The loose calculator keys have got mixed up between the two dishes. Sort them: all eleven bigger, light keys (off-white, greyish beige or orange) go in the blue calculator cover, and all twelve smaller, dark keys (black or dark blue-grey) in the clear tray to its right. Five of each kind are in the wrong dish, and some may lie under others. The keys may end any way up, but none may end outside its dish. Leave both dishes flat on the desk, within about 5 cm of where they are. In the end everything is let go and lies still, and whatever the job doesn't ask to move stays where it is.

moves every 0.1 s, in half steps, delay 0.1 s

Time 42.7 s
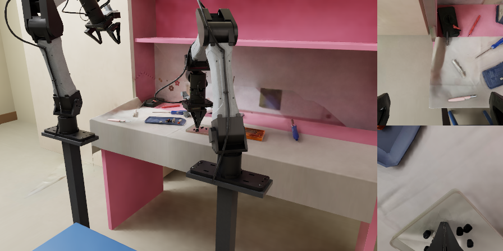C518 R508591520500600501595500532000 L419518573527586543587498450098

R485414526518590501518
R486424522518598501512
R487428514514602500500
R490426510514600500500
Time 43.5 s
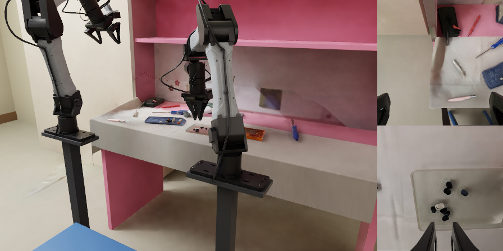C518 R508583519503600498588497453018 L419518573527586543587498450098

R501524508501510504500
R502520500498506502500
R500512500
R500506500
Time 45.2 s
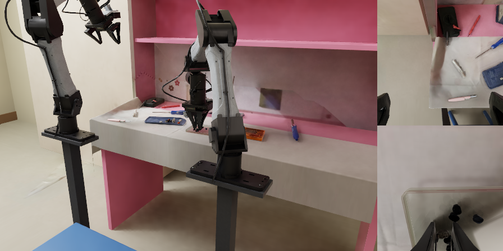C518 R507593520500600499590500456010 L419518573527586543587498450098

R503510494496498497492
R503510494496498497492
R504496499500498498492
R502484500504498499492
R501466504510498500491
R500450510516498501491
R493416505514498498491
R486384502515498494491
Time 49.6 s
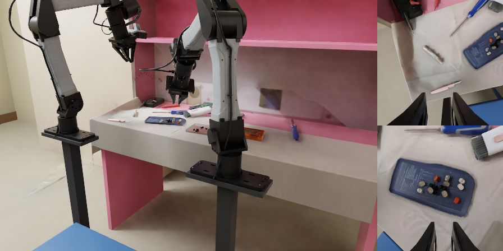C518 R493568527484586549599515506018 L445539555516596524566508425027

R628402404492550499500 L612578438482538523500
R626388412498552498500 L618576441483542519500
R629394408499554494500 L611572446484538513500
R629398408501554492500 L602568448484532511500
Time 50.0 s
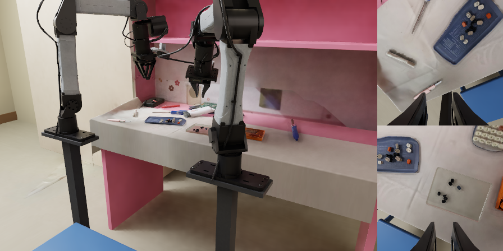C518 R515557507499592538597510480018 L463554545504599511546508412027

R625400412504548489500 L585562454486526508500
R620404413507540485500 L578556460489520504500
R604412422508530487500 L552560470491510505500
R591422430508522489500 L533564475493502507500
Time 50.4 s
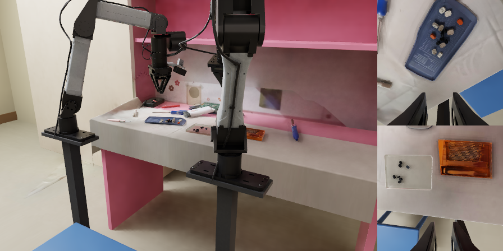C518 R535547489512595530589503455018 L475565539500600504536504407027

R580434445508514489500 L515560492493500505500
R575444454508508489500 L503560507493500505500
R562482484505500493500 L497558508491502507500
R549516510500494498500 L495556507490502509500
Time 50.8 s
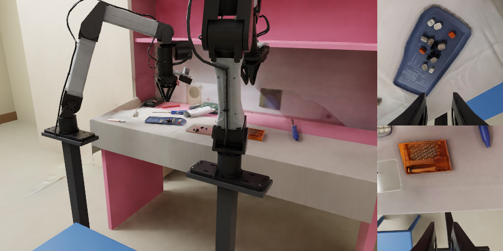C518 R549542481519594527583499444018 L478572539500600503535502406027

R528526525498490500500 L493546505493502507500
R511534518495490503500 L494536501493502505500
R502516512500492502500 L494518499
R501504508502494500500 L496508499498500502500
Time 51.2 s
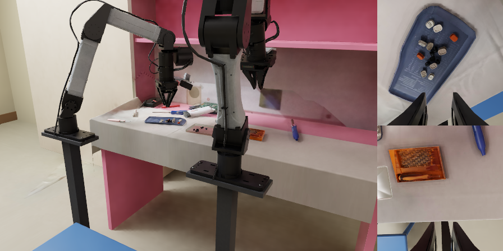C518 R553547484518595527585499448018 L478576539499600500535501406027

R499500504 L496508501
L496508501
L496508501
R498496500 L496508501
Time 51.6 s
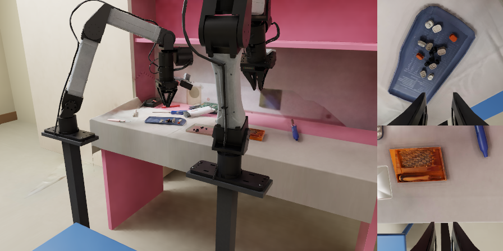C518 R553548485517595527586499449018 L478576539499600500535501406027

R498496500 L496508501
R500496500 L496508501
R500496500 L496508501
R500496500 L496508501
R498496500 L498506500
R498496500 L500504500
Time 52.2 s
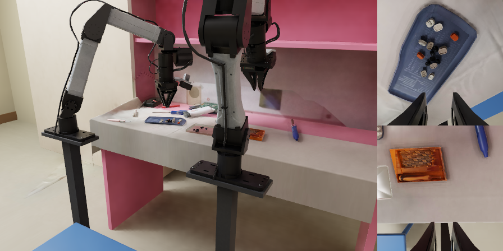C518 R553548485517595527586499449018 L478576540499600500535501406027

R498496500
R498496500
R498496500
R498496500
R498496500
R498496500
R500496500
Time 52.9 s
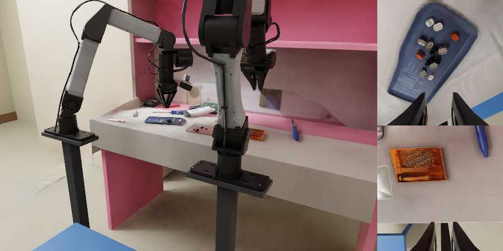C518 R553548485517595527586499449018 L478577539498600500535500406027

hold
hold
hold
L503504496504536503487
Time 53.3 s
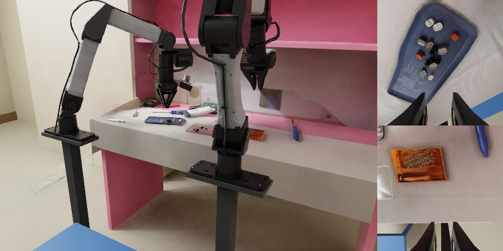C518 R553548485517595527586499449018 L478577539498600500535500406027

L505510493508570503487
L508512491508596503494
L506512491505608505500
L500514490505616507500
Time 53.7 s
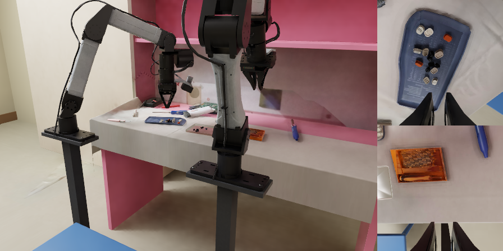C518 R553548485517595527586499449018 L479578539499600501500501400014

L502514490505620507500
L502514490505620507500
L502516488505622507500
L500520488503618509500
